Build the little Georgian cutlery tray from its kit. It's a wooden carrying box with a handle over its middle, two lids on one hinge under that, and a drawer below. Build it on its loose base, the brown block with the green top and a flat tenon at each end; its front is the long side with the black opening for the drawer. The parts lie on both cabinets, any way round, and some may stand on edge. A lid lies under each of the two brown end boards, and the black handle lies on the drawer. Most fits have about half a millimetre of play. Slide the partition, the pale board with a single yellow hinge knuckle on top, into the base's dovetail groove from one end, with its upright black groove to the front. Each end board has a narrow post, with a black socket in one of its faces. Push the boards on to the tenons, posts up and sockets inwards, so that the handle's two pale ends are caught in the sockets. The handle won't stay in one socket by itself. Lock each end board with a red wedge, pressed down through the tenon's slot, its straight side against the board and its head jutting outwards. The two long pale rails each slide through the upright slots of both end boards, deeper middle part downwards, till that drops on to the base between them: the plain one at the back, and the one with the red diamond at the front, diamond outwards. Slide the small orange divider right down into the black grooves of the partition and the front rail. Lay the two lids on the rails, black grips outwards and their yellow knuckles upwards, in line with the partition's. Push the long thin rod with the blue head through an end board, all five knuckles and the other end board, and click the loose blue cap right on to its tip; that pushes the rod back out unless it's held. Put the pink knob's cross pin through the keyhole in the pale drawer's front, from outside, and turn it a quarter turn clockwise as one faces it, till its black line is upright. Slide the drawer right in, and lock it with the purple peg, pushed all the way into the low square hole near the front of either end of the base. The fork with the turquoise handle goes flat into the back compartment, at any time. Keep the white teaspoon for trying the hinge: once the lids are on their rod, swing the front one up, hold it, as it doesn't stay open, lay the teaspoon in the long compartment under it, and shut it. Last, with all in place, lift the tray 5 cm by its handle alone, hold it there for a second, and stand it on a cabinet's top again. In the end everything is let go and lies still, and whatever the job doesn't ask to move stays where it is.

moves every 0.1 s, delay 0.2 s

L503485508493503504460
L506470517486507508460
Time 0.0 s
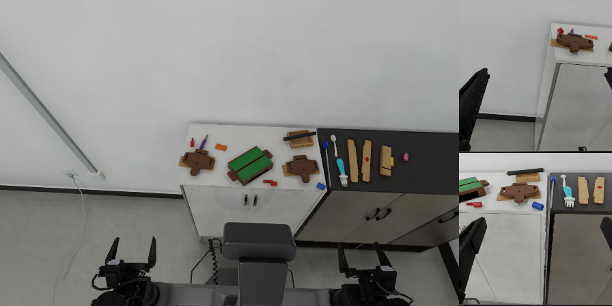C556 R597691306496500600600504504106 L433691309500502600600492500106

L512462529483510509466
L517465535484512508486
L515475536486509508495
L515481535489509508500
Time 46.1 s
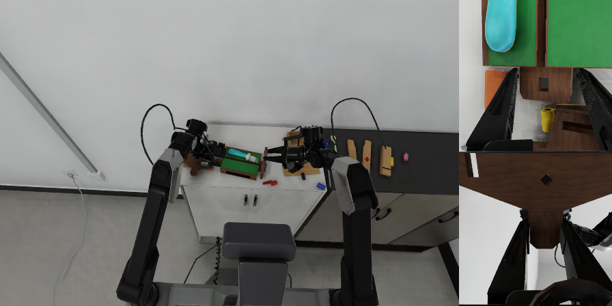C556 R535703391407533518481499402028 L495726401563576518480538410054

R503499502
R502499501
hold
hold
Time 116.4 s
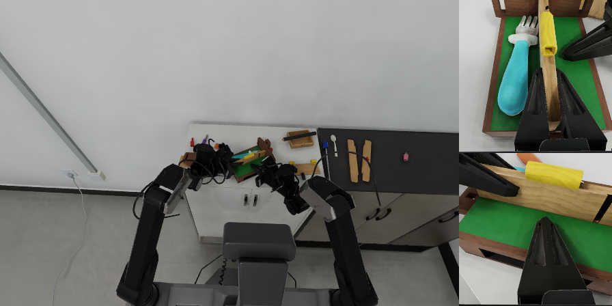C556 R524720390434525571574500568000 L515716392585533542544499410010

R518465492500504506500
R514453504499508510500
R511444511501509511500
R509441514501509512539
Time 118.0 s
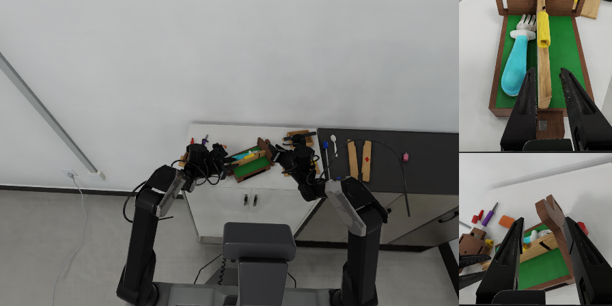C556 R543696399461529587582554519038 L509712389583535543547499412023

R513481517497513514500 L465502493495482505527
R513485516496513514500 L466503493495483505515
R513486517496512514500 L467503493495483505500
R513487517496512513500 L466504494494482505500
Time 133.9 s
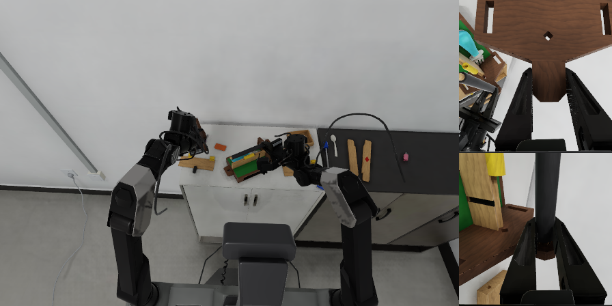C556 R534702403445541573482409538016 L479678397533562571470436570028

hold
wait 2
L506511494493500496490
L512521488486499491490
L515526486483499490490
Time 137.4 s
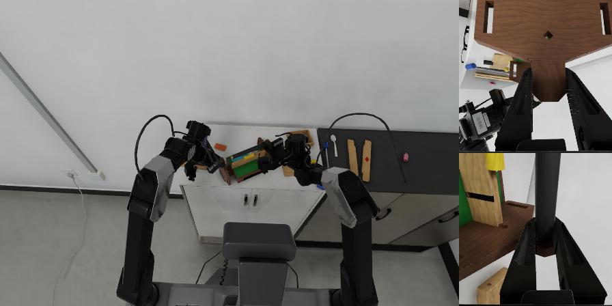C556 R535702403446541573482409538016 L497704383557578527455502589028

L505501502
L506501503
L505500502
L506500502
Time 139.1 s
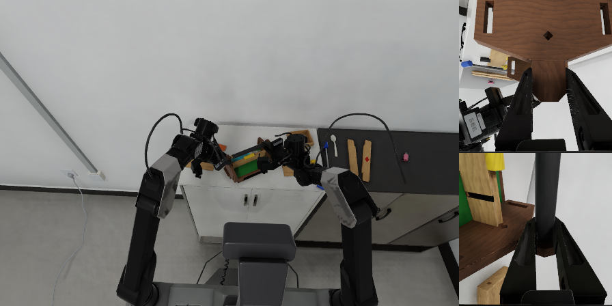C556 R535702403447542574482409538016 L502704386557577527455502589028

R500499500500501501490 L502500501
L503500501
L503499502
L502499502
L502499502
L504499502
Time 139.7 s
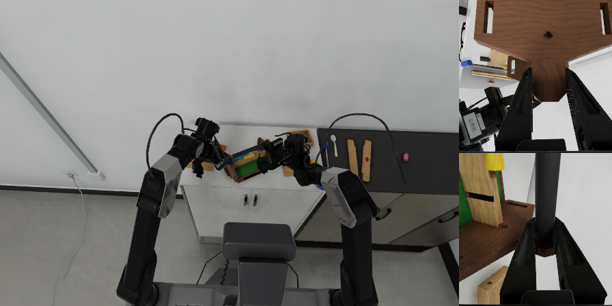C556 R535702403447542574482409538016 L503704386557577527455502589028

L505499503
L504499502
L503499501
hold
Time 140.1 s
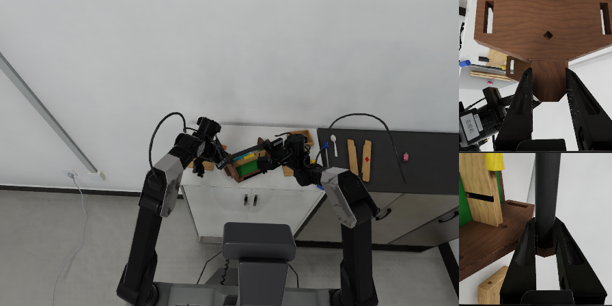C556 R535702403448542574482409539016 L504704387557578527454502589028

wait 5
L501500500500500500514
L501500500500500500513
L500500500500500500512
hold
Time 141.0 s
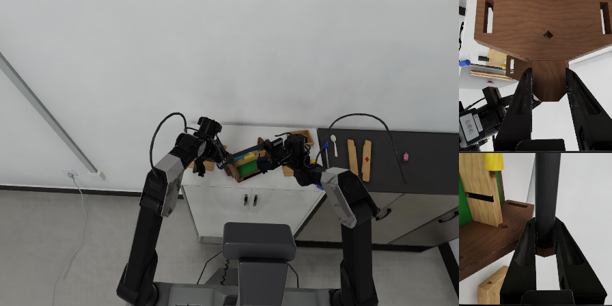C556 R535701403448542574482409538016 L505703387557577528455501589033

L498501501
L498501501
hold
L490490496501501501500
L482480492501502502500
L478480491504506508500
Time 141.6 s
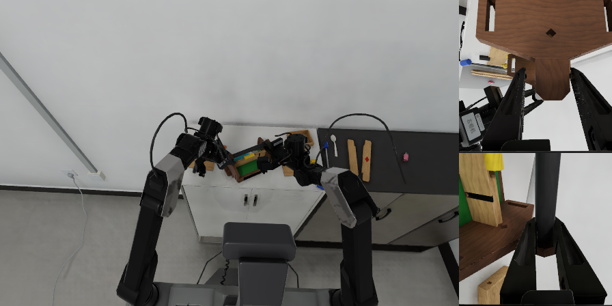C556 R535701403448542574482409538016 L505703387557578527455501589040

L481485493508510512500
L485493493508511514500
L486497493507511515500
L487496493507512515500
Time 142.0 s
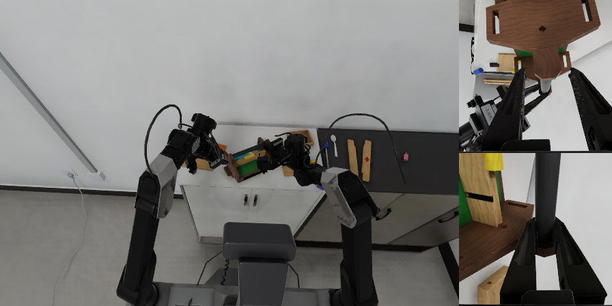C556 R535701403448542574482409538016 L498697384551582528466490593040

L489495493507513514500
L489497492507513514500
L488498492507512515500
L488497492507512515500
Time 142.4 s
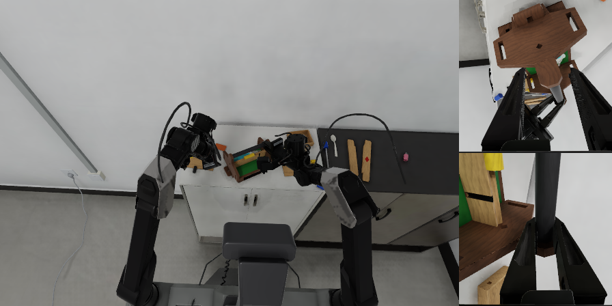C556 R535701403448542574482409538016 L492697382538588529485474596040

L488498493507512515500
L488500495507512515500
L488500497507513514500
L488501500507513514500
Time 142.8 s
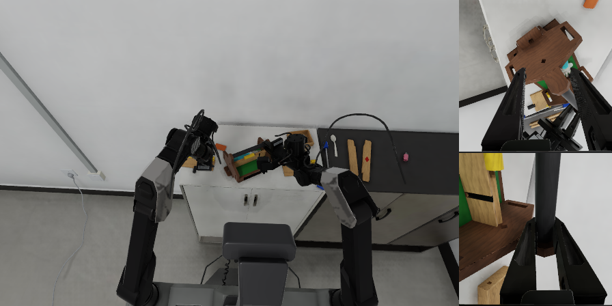C556 R535701403448542574482409538016 L487696380524591534508463593040

L487502501507512515500
L489504503507512515500
L489505505507512514500
L488507508507512514500
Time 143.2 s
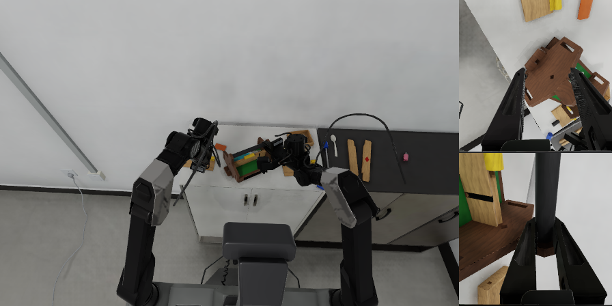C556 R535701403448542574482409538016 L482696381513590541532457584040

L486508509507512515500
L485510512507512515500
L486511513507512515500
L485513516507511515500
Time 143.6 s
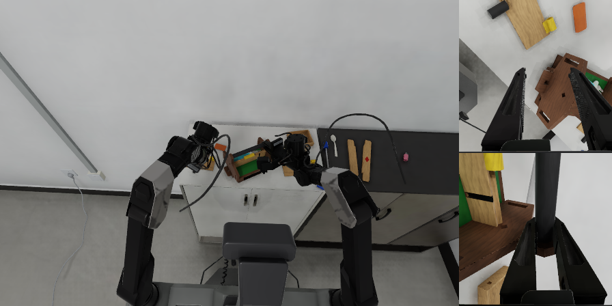C556 R535701403448542574482409538016 L478699384503587550556457571040

L485514517507511515500
L485516520507511515500
L485517521507511515500
L485518523507511514500
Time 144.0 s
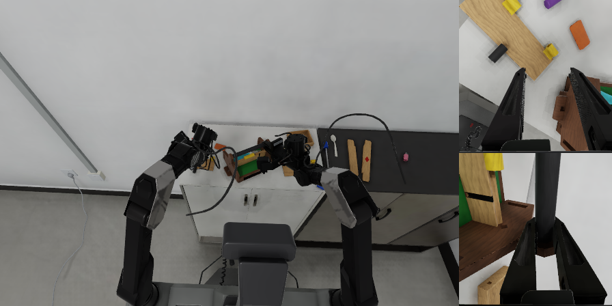C556 R535701403448542574482409538016 L474703391496580560575463554040

L485520523506511514500
R500500500500500500514 L484519523506510515500
R500500500500500500513 L484519523507510515500
R506496492500500500511 L486518521506510513500
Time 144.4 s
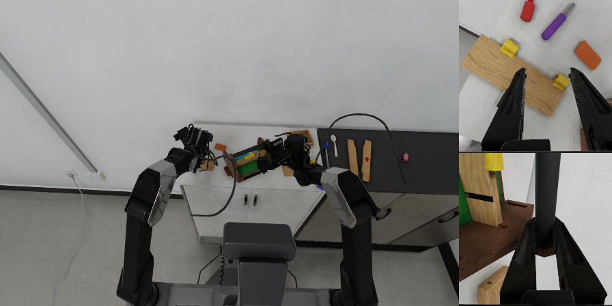C556 R535701403448542574482409538017 L469708401492571570590474536040

R512492486 L488516517504508510500
R514489484 L490513513503506508500
R512488489 L493509509502504506500
R508492495 L493508508502503505500
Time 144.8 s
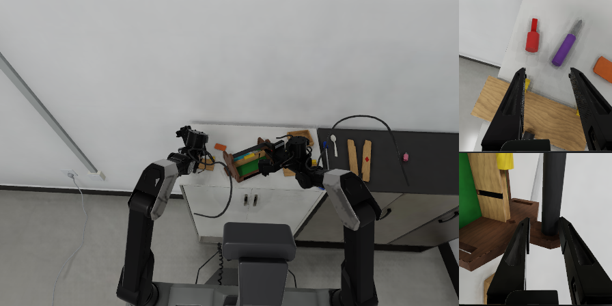C556 R537701400447543574482410539028 L465713409491563577597487521040

R504496498 L494507508502504505500
L494508507502504505500
L494508506501503504500
L495507505501502504500
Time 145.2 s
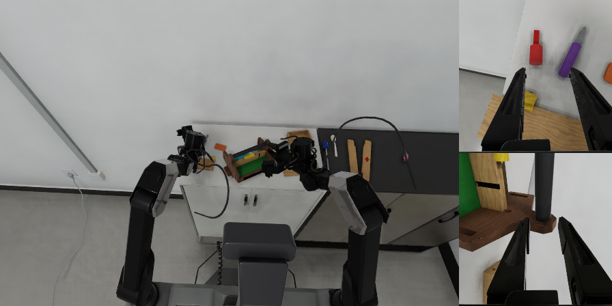C556 R539698397447542574483409539028 L464715413491559580599494515040

L495506506501502504500
L495506506501503504500
L495505504501502503500
L496504501
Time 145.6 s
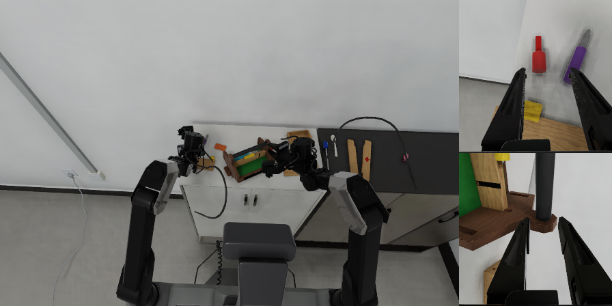C556 R539699397447542574483409539028 L463717415492557582599498511040

L498503500
L498502500
L498502500
L498501500
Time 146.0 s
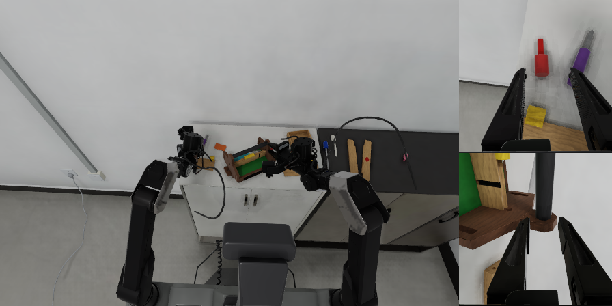C556 R539699397447542574483409539028 L462717416492556583600500510040

L498501500
hold
hold
hold
hold
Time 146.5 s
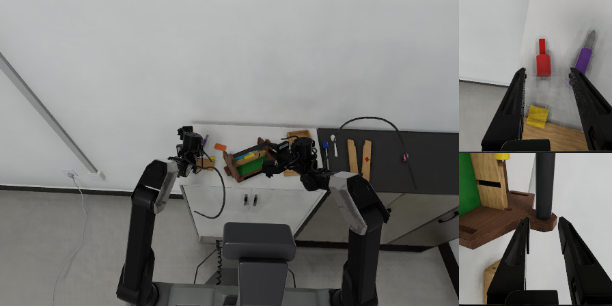C556 R539699397447542574483409539028 L462718416492556582600500510040

L499507505
L499512509
L499514511
L499510510
L500504507
L500502506
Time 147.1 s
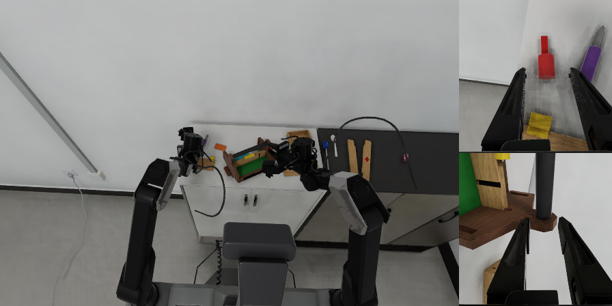C556 R539699397447542574483409539028 L461723418491557582600501510040

L500502506
L500504506
L500505506
L500505506
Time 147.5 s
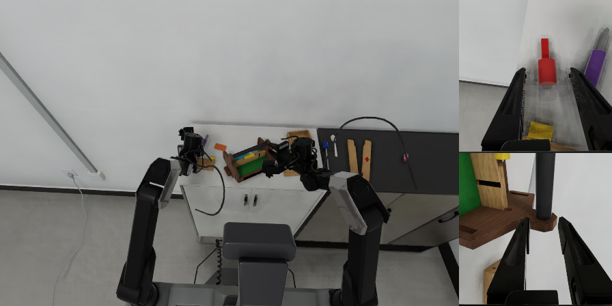C556 R539699397447542574483409539028 L461725420492557582599500510040

L500502505
L500499503501500499460
L501497502501500499460
L501497502501500499474
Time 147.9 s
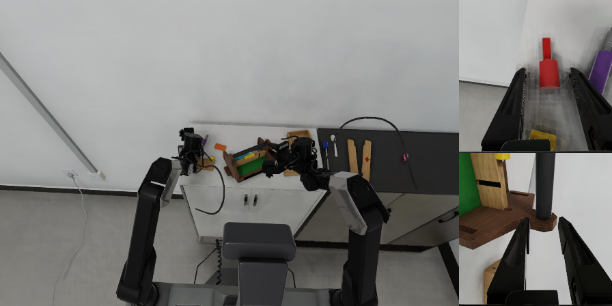C556 R539699397447542574483409539028 L461727422492557582600500510033

L501497502501500499485
L500497502501500500485
L500497501501500500485
L500498501
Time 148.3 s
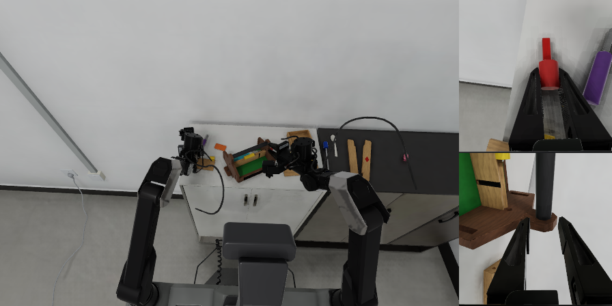C556 R539699397447542574483409539028 L461727422492557582600500510015

hold
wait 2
L501485498500499499490
L503472497499498498490
L508469491497493492490
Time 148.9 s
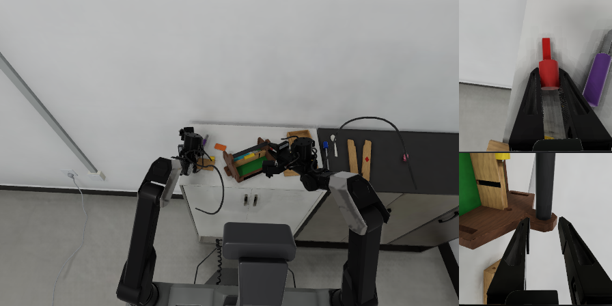C556 R539699397447542574483409539028 L461726422492557582600500510015

L512473487496489488490
L516484482493489487490
L516488481493489487490
L515489481492489487490
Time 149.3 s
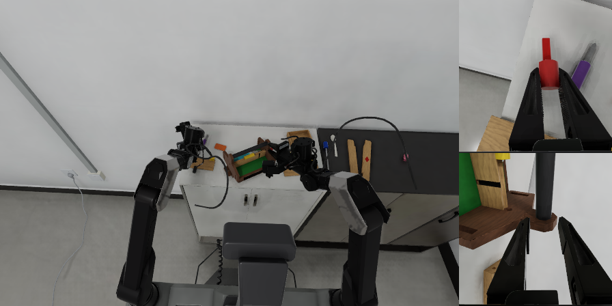C556 R539699397447542574483409539028 L463717418490562578597488522015

L516488481492490487490
L516486482493490487490
L516487482493489487490
L515490482493489487490
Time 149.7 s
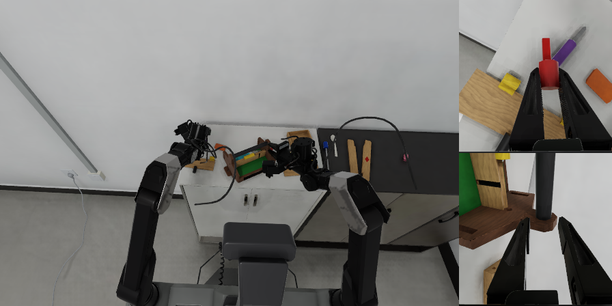C556 R539699397447542574483409539028 L467714411490573568587474541015

L516491482493489487490
R494499495496504506540 L515492482492489487490
R488499489492508512540 L516492484492489486490
R484498485491509514527 L515493485492489486490
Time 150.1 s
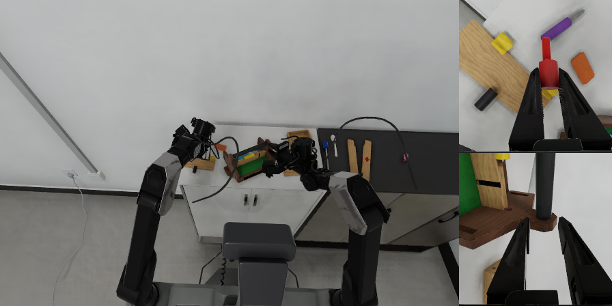C556 R539699397448542574485410540035 L471710404493581558572464559015

R480497483491507514508 L515495485492489487490
R482497484491508514500 L515495486493489487490
R483497485491508514500 L515496486493489487490
R483497485491508513500 L515497487492489487490
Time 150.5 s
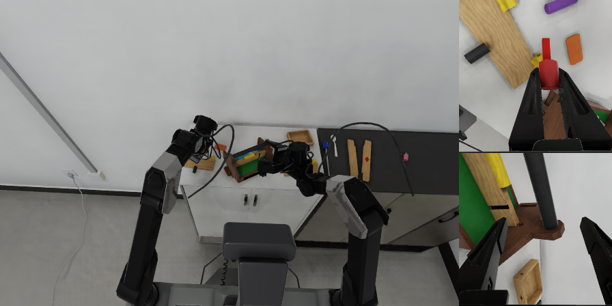C556 R535698393450541576509415552069 L476707398501587549553458574015

R483497485491508513500 L515498488492489487490
R483497485491508514500 L515498489492489487490
R483499484491508514500 L514499489492488487490
R483500484491508513500 L513500491493488486490
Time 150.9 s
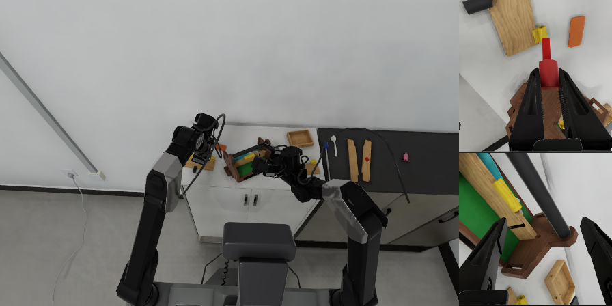C556 R530697389452541578533427559069 L481705393510591540530459586015

R483500484491508513500 L513501491493489486490
R483502484491508514500 L512502492492489487490
R483503484490508514500 L513500493493488487490
R483505485490508513500 L512501493493488487490
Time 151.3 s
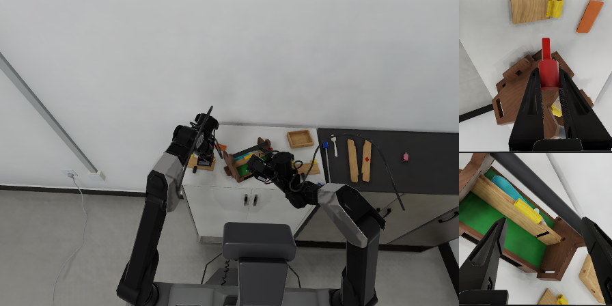C556 R525697384454541579555444561069 L486706390522592532507466594015

R482504485491508513500 L512503493492488487490
R482508485491508513500 L511503493492488486490
R482511484491508514500 L511503494492488486490
R483520484490508513500 L510503493492488487490
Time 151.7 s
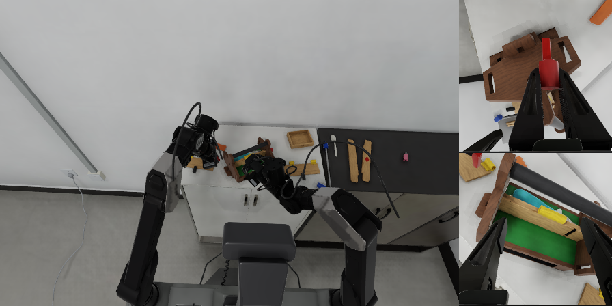C556 R520698379456541580573465559069 L492706387534590527485477596015

R483527484490508513500 L511503493493488487490
R486531486492507510500 L510503493494490489490
R488531488493504506500 L507503493495493492490
R491527490494503505500 L507502495496495494490
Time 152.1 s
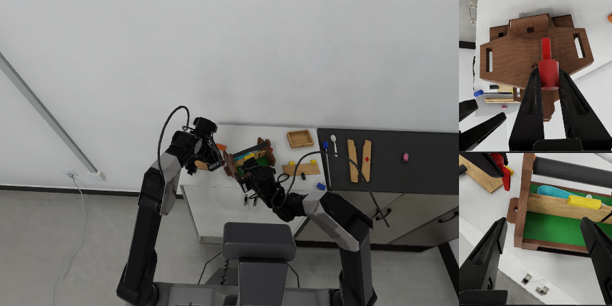C556 R514704375458542580585489551069 L496707386546585526465491593015

R493520493496503504500 L506501495496497495490
R494517494497502503500 L505501496497498496490
R495511495 L504504498
R497506497 L503507499
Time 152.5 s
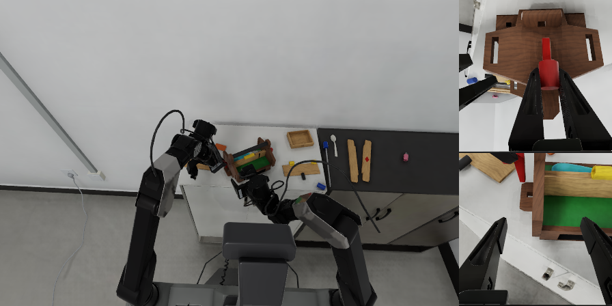C556 R512712372458543580588500547069 L498707384552582524458500591015

R498502498 L503509499
R498501498 L503509498
R498501498 L503510498
R498501498 L503509499
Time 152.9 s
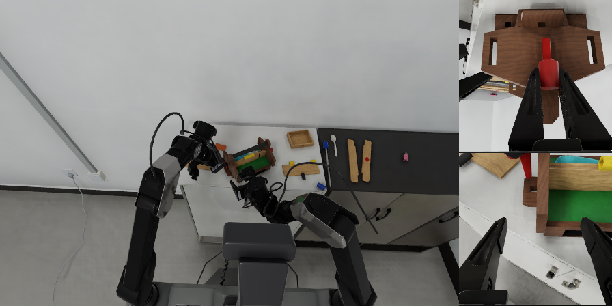C556 R511713372458544579589501547069 L499709385552581525457500590015

R498501498 L503507498
L503504498
L502502497
L502501497
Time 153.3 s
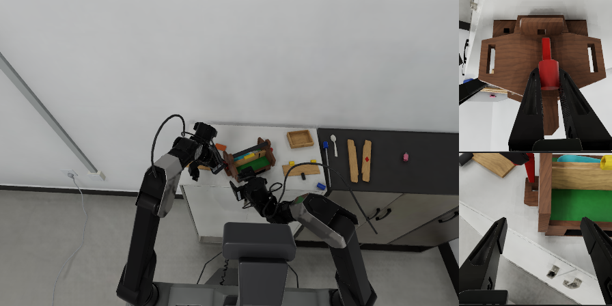C556 R511714371458544579588501547069 L499711385552581525456500590015

L502502498
L502502498
L502501498
L501501498
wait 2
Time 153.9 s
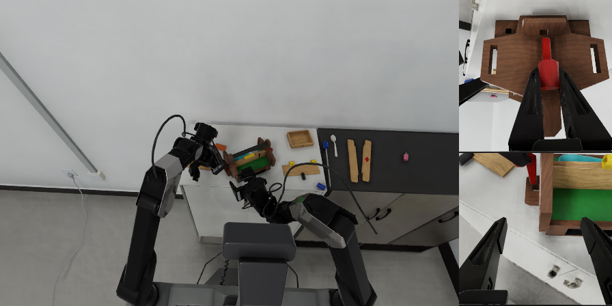C556 R511714371458544579588501547069 L499711385552582524457501590015

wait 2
L502499501500499501490
L503499502499499501490
L503499501
hold
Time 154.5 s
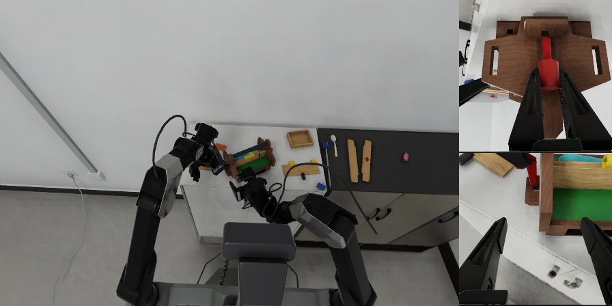C556 R511714371458544579588501547069 L500711385552582524456501590015

hold
hold
hold
L499504500499499501490
L499508500
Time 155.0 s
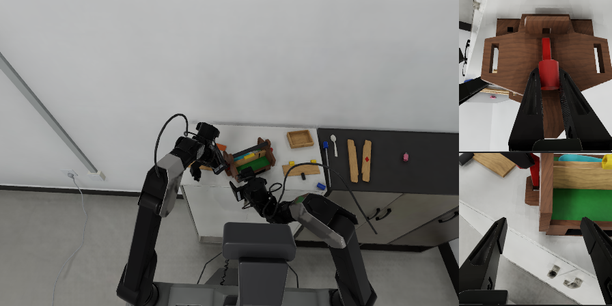C556 R511714371458544579588501547069 L500711385552582524456501590015

L499510500
L500510500499500501490
L500509500
L501509500499500502490
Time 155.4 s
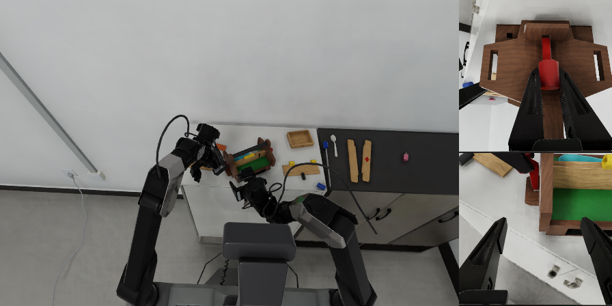C556 R511714371458544579588501547069 L500713385551583524455502590015

L501509500
L500510500
L500508500
L500509500499500501490
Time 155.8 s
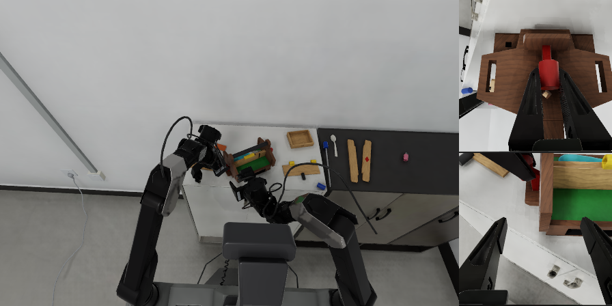C556 R511714371458544579588501547069 L501716385550584523455502590015

L500509499
L500510499498500502490
L500509499
L500509499
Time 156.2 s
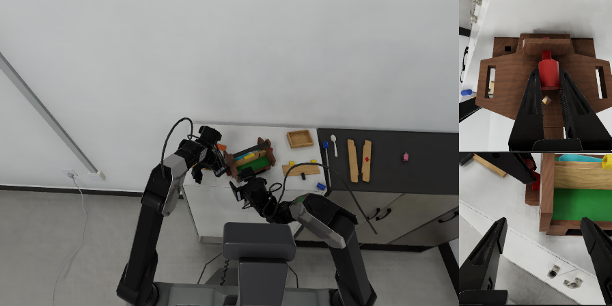C556 R511714371458544579588501547069 L501717385550584523455502590015

L499509499
L499509499
L499509499
L499508499
L499508498
L499508498
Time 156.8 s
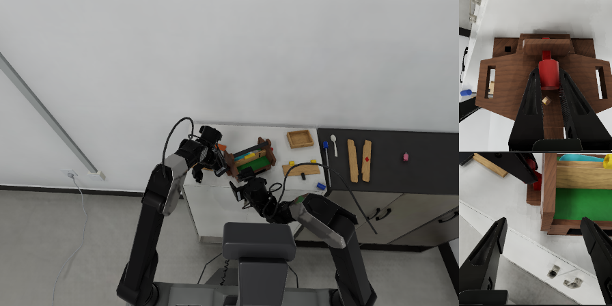C556 R511714371458544579588501547069 L501717386549584523456502590015

L499508498
L499505499499499501490
L500503500
L500506499
L500508499
L499509499
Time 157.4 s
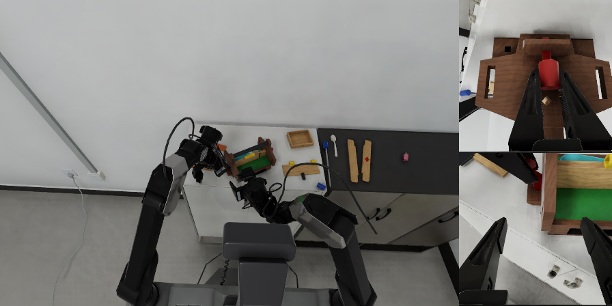C556 R511714371458544579588501547069 L501717386549584523455502589015

L499508498
L499507498
L499507498
L499507498
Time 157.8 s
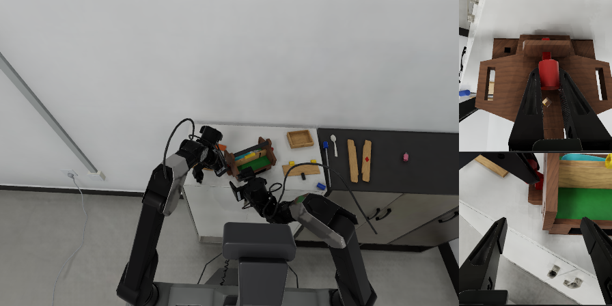C556 R511714371458544579588501547069 L501718386549584524455501589015

L499507498
L499507498
L499507498
L499505499
L500502500499500502490
L500505500
L501507500498500503490
L500507500
L500507499
